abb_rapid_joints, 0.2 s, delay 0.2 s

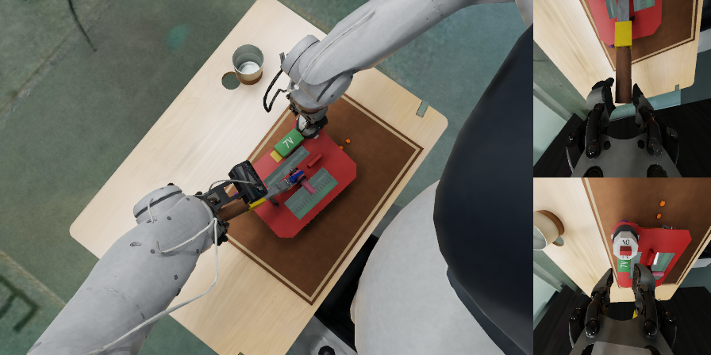R joints -11 -46 -19 -100 148 15 -60, 336 -181 164, 0 1 -100, -99 12 0, 33. L joints -30 -75 60 -103 23 -20 -12, 342 100 249, -3 -21 -98, -93 36 -5, 28. Camera 224 105 1109, 10 -14 -98, -80 -60 0
T_ROB_R: MoveAbsJ [-10.8,-46.0,-19.0,-99.5,148.2,15.3,-60.4], vmax, fine, tool0;
T_ROB_R: g_MoveTo 33.3;
T_ROB_L: MoveAbsJ [-30.3,-74.8,60.0,-103.3,23.4,-20.0,-12.5], vmax, fine, tool0;
T_ROB_L: g_MoveTo 28.0;

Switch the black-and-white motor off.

T_ROB_R: g_MoveTo 34.3;
T_ROB_L: g_MoveTo 21.8;
